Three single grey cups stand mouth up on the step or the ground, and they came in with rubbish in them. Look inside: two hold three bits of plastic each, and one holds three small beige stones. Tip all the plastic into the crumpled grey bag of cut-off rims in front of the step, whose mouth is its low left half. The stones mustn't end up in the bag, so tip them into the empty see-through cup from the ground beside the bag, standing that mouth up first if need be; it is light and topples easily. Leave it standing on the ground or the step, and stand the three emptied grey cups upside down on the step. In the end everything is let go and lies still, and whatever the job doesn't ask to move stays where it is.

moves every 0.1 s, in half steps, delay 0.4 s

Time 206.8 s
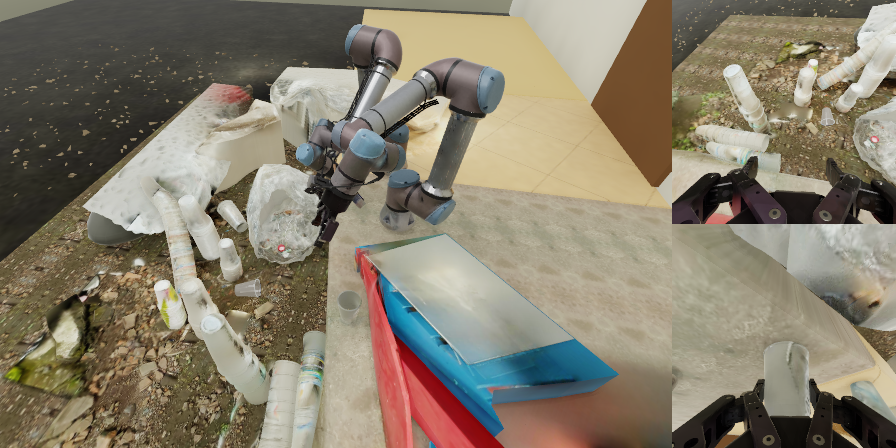C544 R518738568559570540445500583060 L486675416456589486490511599088

R500436500500500500510
R500400500
R500372500
R500356500
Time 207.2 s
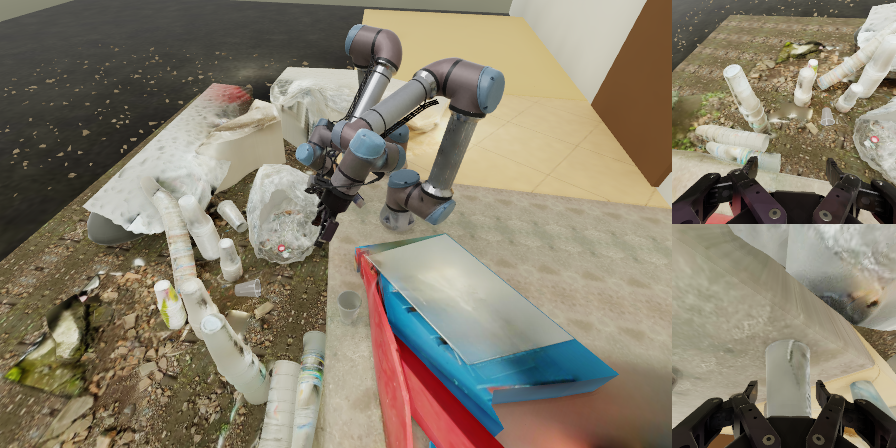C544 R517737568559570540445500583082 L486675416456589486490511599088

R500346500
R501380502
R501416502
R501452502
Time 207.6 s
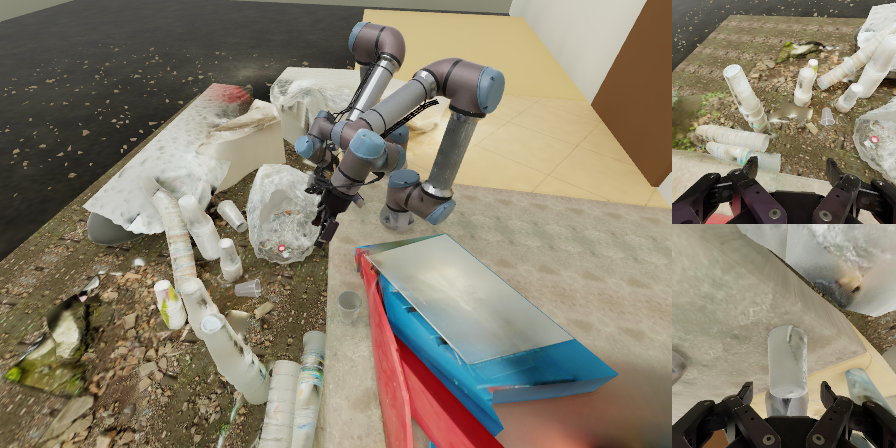C544 R517727568559570540445500583087 L486675416456589486490511599088

R500476500
R500490500
hold
hold
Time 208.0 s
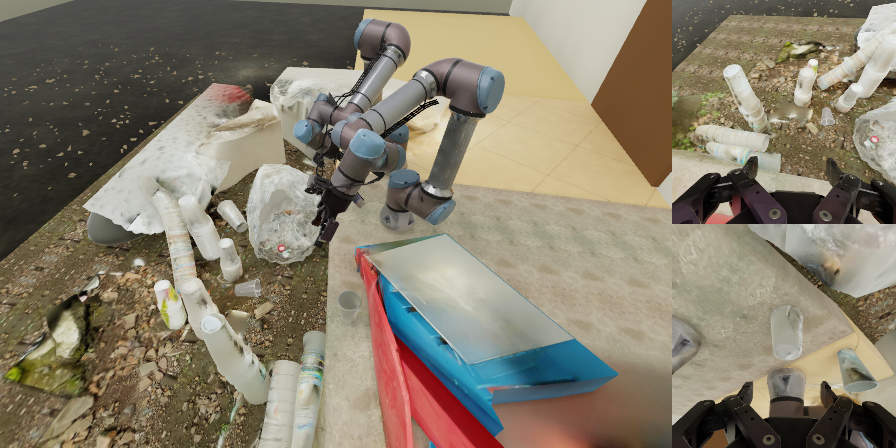C544 R517712568559570540445500583087 L486675416456589486490511599088

hold
R500504500
R500504500
R498504505499502503500
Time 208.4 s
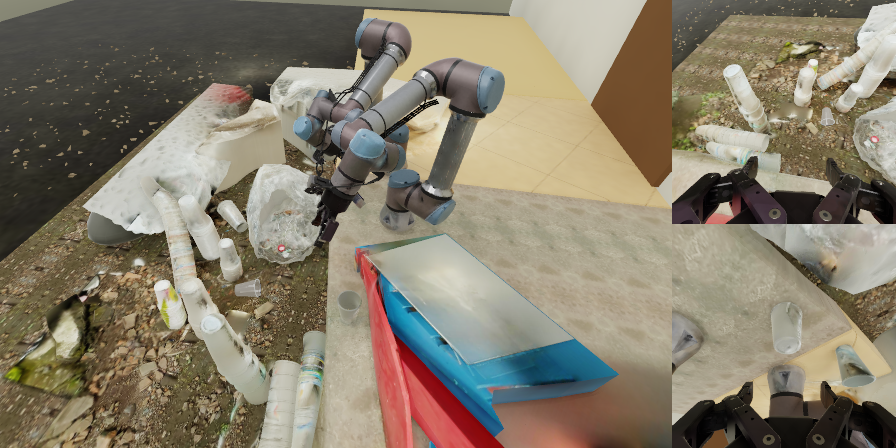C544 R517709568559570540445500583087 L486675416456589486490511599088

R494506520502510510500
R488510542505522522500
R482514569509538535500
R477518596511554550500
R474522619514570562500
R474528638515586570500
R474532649517598573500
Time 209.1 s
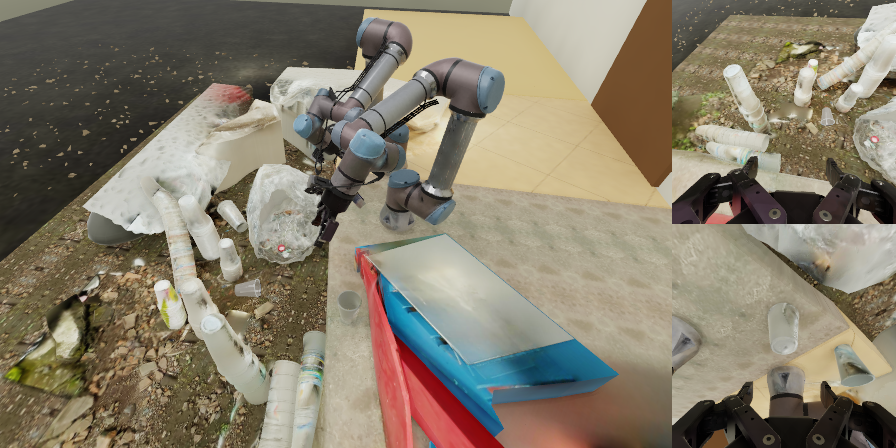C544 R517710570558572538448497585087 L486675416456589486490511599088

R479538656516606576500
R483540654515610574500
R487542650513610573500
R493540638510606568500
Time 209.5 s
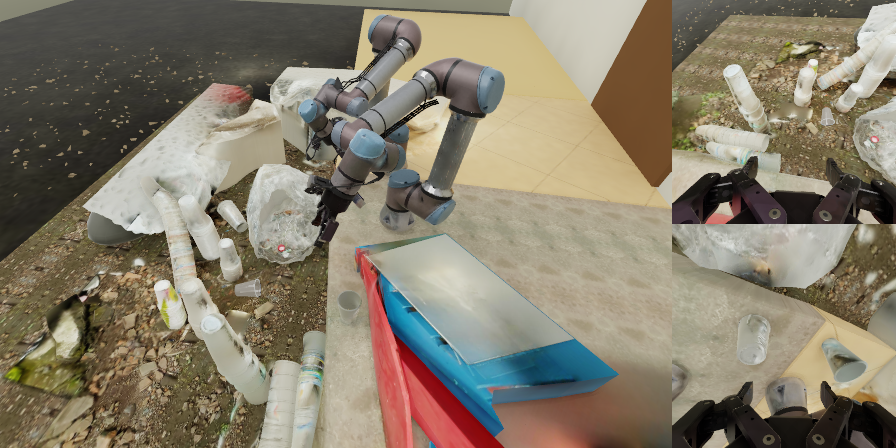C544 R513712584548583528475483595087 L486675416456589486490511599088

R497538622509596560500
R499532601506582548500
R500524574503562536500
R501518548502540523500
